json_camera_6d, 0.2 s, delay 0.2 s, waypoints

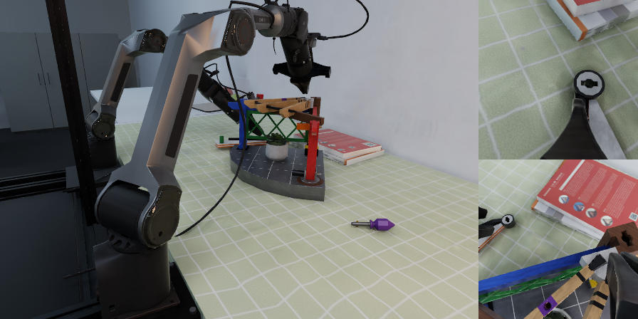R 177 -191 852, 32 45 83, 88 17 -44, 0. L 70 -100 1110, 77 63 13, -1 22 -98, 43. Camera 337, 0 -94 -34
{"right": {"position": [0.177, -0.191, 0.852], "rotation": [0.341, -0.876, 0.341, 0.882, 0.173, -0.438], "gripper": 0.000}, "left": {"position": [0.070, -0.100, 1.110], "rotation": [0.640, -0.748, -0.175, -0.010, 0.220, -0.975], "gripper": 0.043}}

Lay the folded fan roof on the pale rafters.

{"right": {"position": [0.177, -0.191, 0.852], "rotation": [0.340, -0.878, 0.338, 0.881, 0.173, -0.440], "gripper": 0.000}, "left": {"position": [0.070, -0.102, 1.113], "rotation": [0.636, -0.753, -0.168, -0.001, 0.218, -0.976], "gripper": 0.044}}
